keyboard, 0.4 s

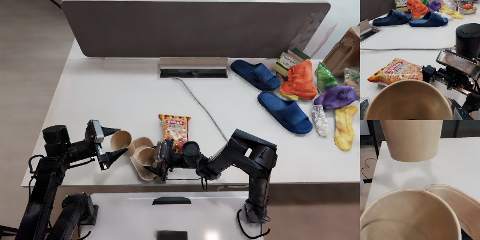R -105 787 313, -97 21 15, 16 2 99, 70. L -187 652 322, 87 24 43, 44 -2 -90, 76. Camera 869, 2 85 53, 100 -2 0

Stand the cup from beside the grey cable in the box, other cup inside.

R> w1 x2 L> d60 f2 s13 i1 e12 l2 x2
